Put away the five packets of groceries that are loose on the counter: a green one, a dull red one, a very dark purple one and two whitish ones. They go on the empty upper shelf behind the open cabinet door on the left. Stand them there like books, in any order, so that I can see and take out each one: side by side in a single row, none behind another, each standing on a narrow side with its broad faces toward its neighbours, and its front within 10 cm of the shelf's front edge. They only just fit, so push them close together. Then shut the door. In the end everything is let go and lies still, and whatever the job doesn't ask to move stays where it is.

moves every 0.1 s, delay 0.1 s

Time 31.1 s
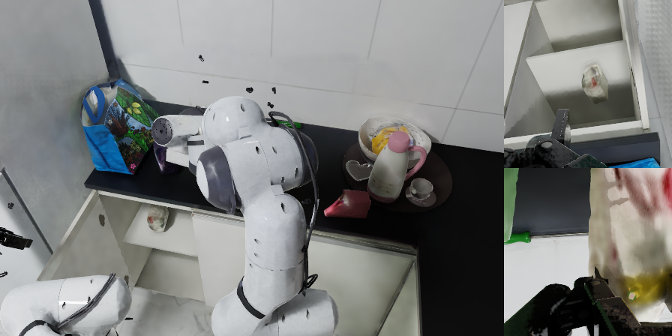C545 R464726515526563573406499534038e500632379 L346726408520588543409501541088e393677275

R485490466497502500490
R489491473498501501490
R489493471
R488491469498501500490
R488491470498501500490
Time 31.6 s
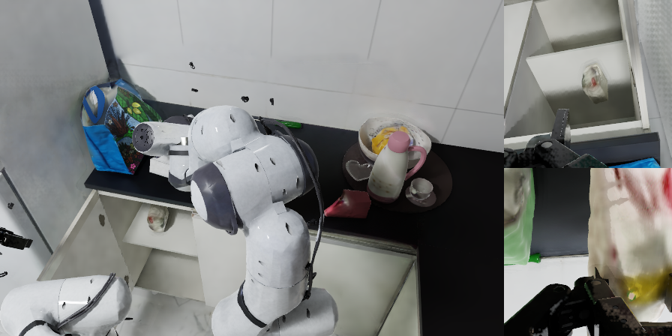C545 R455724496527568568407500536038e498627366 L346726408520588543409501541088e393677275

R487491470497501500490
R488492470498501501490
R489492471498501501490
R487492470498501500490
R487494469497501500490
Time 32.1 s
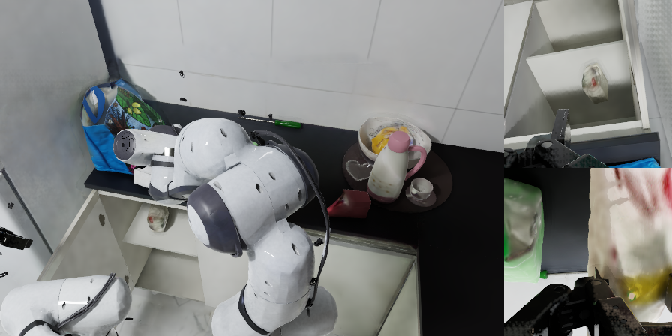C545 R448722480527572564407501538038e498625355 L346726408520588543409501541088e393677275

R487495471
R487496471499500500490
R487499471498500500490
R486501472
R486503473499500501490
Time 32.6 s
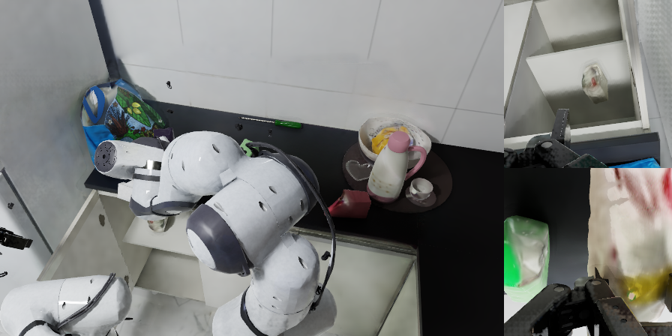C545 R441723465527575560408503538038e498624348 L346726408520588543409501541088e393677275

R487507474499500501490
R486509475
R486512479
R486517481500499499490
R486519484
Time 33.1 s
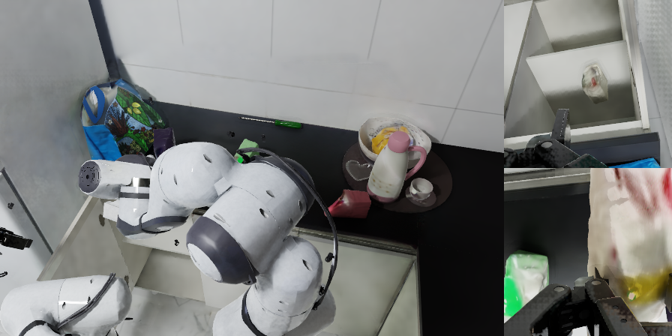C545 R433730452526577559407503538038e497624346 L346726408520588543409501541088e393677275

R487520489501499500490
R487522492502498500490
R488525492
R489526495501497500490
R489525499502497499490
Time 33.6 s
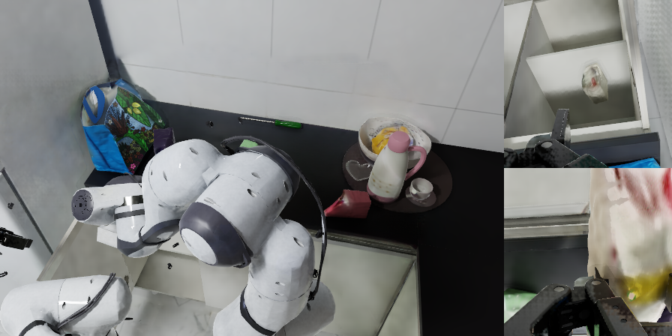C545 R427744445525577559406504535038e493626355 L346726408520588543409501541088e393677275

R490526500502498499490
R489528501502498499490
R490526503503497500490
R491525502503497500490
R492527502503498499490
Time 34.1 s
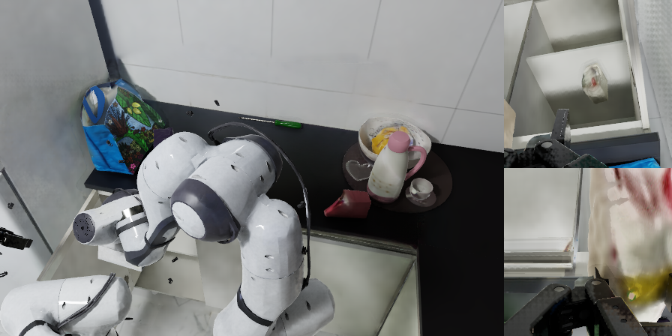C545 R423760444523576561405504530038e487630368 L346726408520588543409501541088e393677275

R490527504503498499490
R490526504503497500490
R491527505503497500490
R491526507503497499490
R490527504503498499490
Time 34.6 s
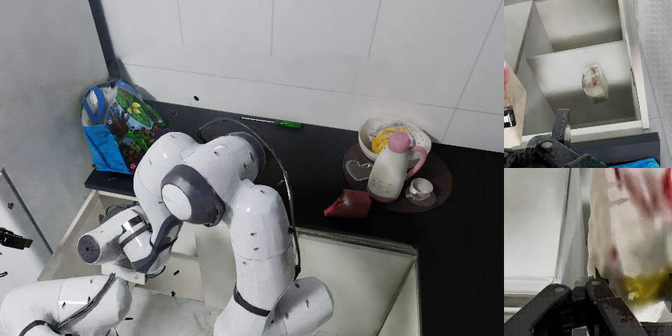C545 R419776445521574564404505526038e480638381 L346726408520588543409501541088e393677275

R490528506503498500490
R491527509504498500490
R492525508503498500490
R492527509503498500490
R491526511503498500490
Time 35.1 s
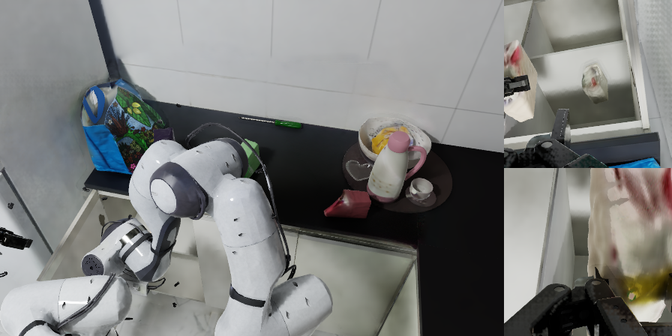C545 R416792447520572567403505523038e472650391 L346726408520588543409501541088e393677275

R493526511503499500490
R492527512503499500490
R492526514504498501490
R493524514504498501490
R494526515503499501490
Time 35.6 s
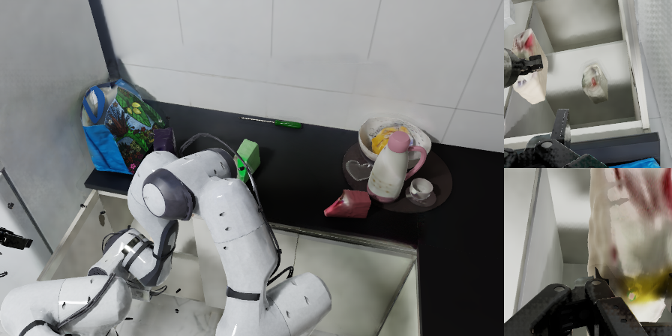C545 R413808452518569570402504521038e465663399 L346726408520588543409501541088e393677275

R493525517504500500490
R492523517504499500490
R493525516504499501490
R493522516503499501490
R494519517503499501490
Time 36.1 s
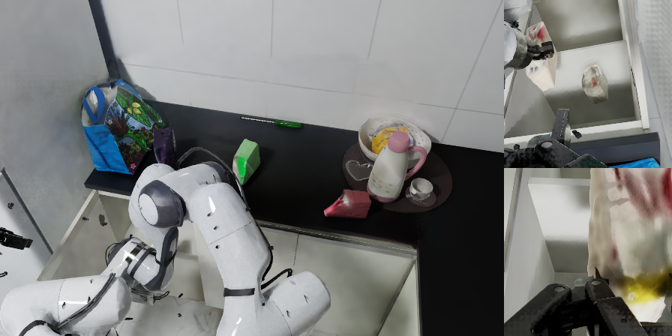C545 R411823458517566573402503521038e460677403 L346726408520588543409501541088e393677275

R495513512
R495508509
R496506508502500500490
R495507509e502513506
R496506507e503512506
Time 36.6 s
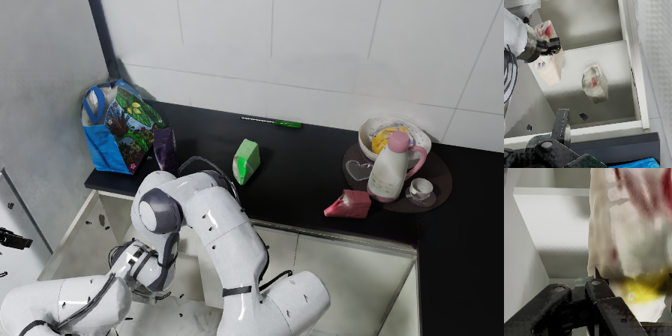C545 R410831463517565574402502520038e458686405 L346726408520588543409501541088e393677275

R497503507502499501490
R498501507
R497502505
R496503505
R496502506
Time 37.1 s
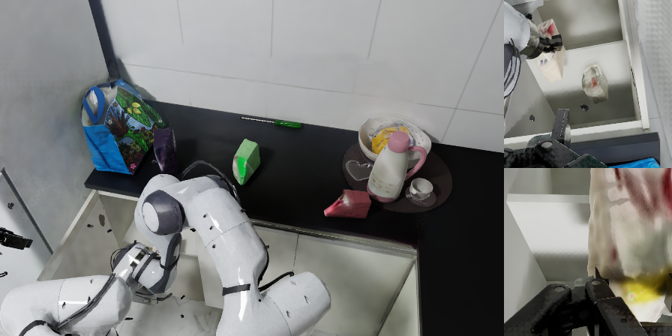C545 R410834464516564575402501520038e459690407 L346726408520588543409501541088e393677275

R497499504e503504503
R497497503e504502503
R498495503
R499495503
R498496502
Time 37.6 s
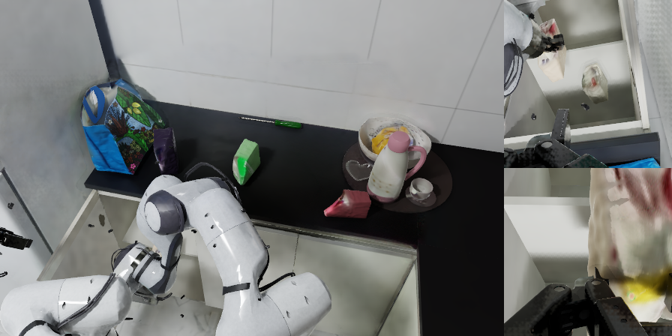C545 R409836465516564575402501520038e460692408 L346726408520588543409501541088e393677275

R498496501
R499496501
R499497501
hold
hold
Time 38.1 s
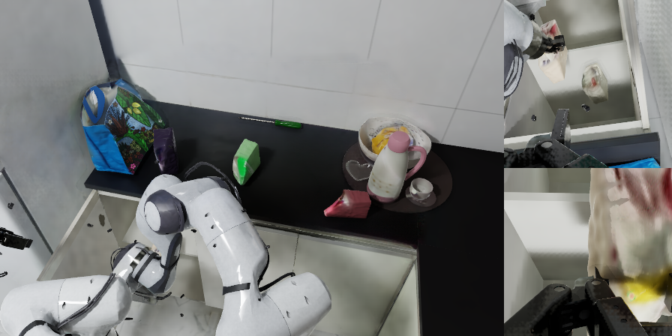C545 R409835466515563576402500520038e460692408 L346726408520588543409501541088e393677275

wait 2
R503501513
R506502526
R508503535
R507505534
R505504531500499499490
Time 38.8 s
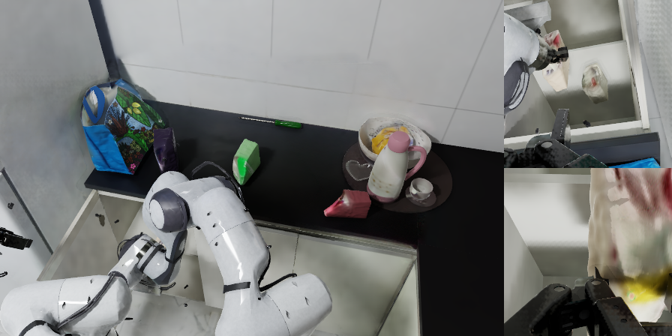C545 R412835476516563576402501520038e463694411 L346726408520588543409501541088e393677275

R504503531
R505504531
R507504532
R506504533
R505504532
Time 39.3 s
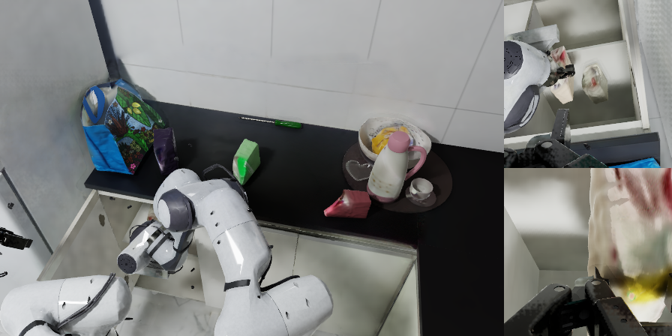C545 R416836492516563576402502520038e467699414 L346726408520588543409501541088e393677275

R497504529
R490504525500498500490
R477503517
R470503510
R466503507500499500490
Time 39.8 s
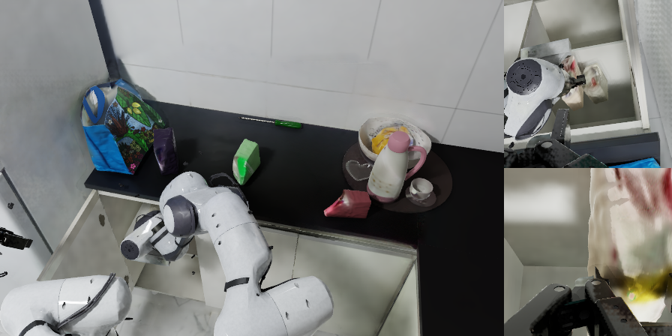C545 R413837504515563577402502518038e468707415 L346726408520588543409501541088e393677275

R467503508
R472503509
R476502508499499500490
R479502506
R488501503
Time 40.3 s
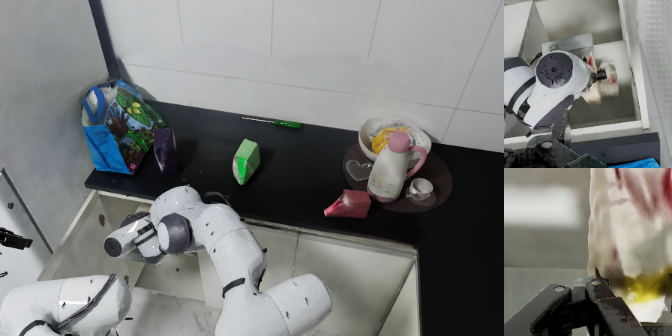C545 R397838507514563576401502516038e463720410 L346726408520588543409501541088e393677275

R491502503
R491502503
R488502504
R488503502501499500490
R491502502
